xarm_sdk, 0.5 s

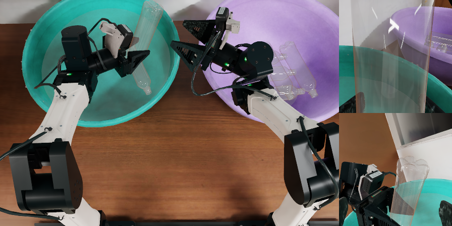R 451 9 333, 40 89 21, 89 -33 -32, 91. L 480 123 241, 55 -79 -28, -81 -58 4, 50. Camera 19 34 900, 37 1 -93, -1 -100 -2
right.set_servo_cartesian([450.8, 9.4, 333.0, -57.6, -67.4, -54.8])
right.set_gripper_position(832)
left.set_servo_cartesian([480.4, 123.3, 241.3, 171.7, -73.4, -46.3])
left.set_gripper_position(456)

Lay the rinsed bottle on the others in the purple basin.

right.set_servo_cartesian([474.7, 78.2, 349.4, -55.0, -62.6, -54.0])
right.set_gripper_position(833)
left.set_servo_cartesian([473.9, 130.0, 306.3, 176.4, -78.3, -52.4])
left.set_gripper_position(75)
